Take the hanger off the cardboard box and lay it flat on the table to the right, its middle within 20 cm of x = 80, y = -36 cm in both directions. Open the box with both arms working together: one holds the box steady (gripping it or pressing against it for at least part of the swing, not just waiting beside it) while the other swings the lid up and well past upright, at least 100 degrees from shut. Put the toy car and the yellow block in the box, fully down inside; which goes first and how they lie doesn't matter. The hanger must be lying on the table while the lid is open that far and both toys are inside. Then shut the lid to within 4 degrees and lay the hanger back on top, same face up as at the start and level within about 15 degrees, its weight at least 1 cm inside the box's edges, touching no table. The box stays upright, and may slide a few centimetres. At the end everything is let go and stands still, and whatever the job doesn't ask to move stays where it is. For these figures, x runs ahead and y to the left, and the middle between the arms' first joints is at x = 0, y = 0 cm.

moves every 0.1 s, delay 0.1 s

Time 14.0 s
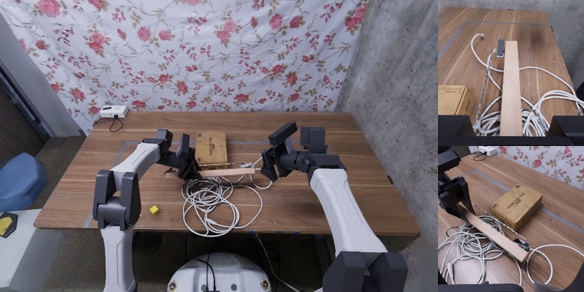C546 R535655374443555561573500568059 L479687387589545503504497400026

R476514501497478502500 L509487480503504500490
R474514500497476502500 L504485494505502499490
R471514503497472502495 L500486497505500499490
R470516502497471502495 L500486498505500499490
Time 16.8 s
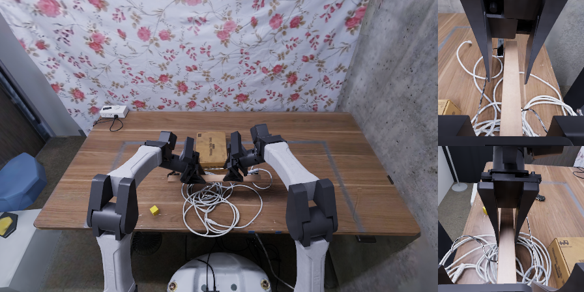C546 R499676382413549505502493600053 L483683380589546500500501400026

R497524494492500499500
R498523494493500499500
R498521494493500499500
R499515494495500499500
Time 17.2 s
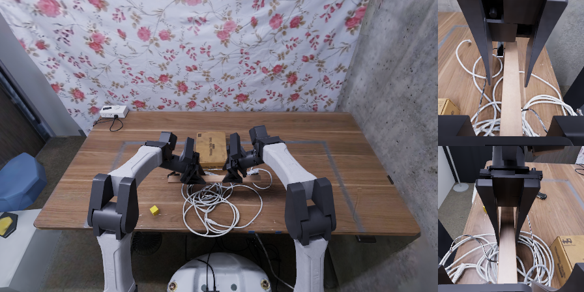C546 R498681381414550503502497600053 L483684380589546500500500400026

R500506497
hold
R500498501
R500497501
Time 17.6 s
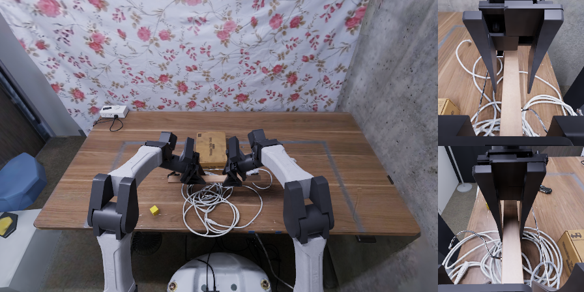C546 R498683381414551502502500600053 L483684381589546500500500400026

R501497501
R500498501
R500498500
R500497501
R500498500
R500498500
R500498500
R501498500
R500498500500500500460
R500498500500500500460
R501498500500500500462
R501498500500500500474
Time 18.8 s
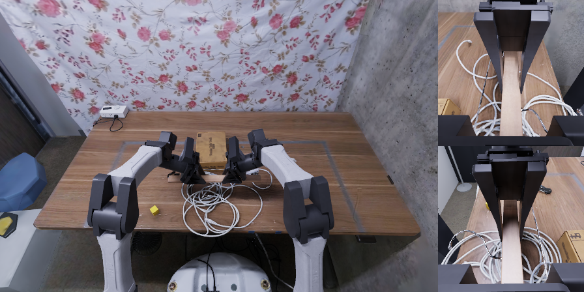C546 R498683381414551502502499600026 L483684381589546500500500400026

R501498500500500500474
R501498500500500500474
L500500500500500500521
L500500500500500500521
L500500500500500500520
